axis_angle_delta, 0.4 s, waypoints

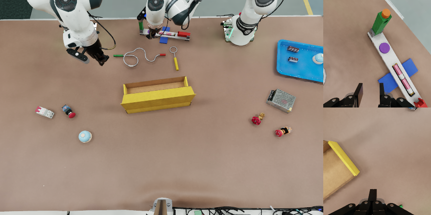R 340 -281 243, 0 1 -100, -47 -88 -1, 1. L 58 -28 119, -36 -5 -93, -73 63 25, 32. Camera 875 20 1044, -35 -1 -94, 0 100 -1

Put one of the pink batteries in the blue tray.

right position: 0.0 0.0 0.0; rotation: -0.18 0.92 -0.35 0.1; gripper: 0.0
left position: -5.1 2.9 -0.2; rotation: 0.24 -0.57 0.79 29.5; gripper: 3.2
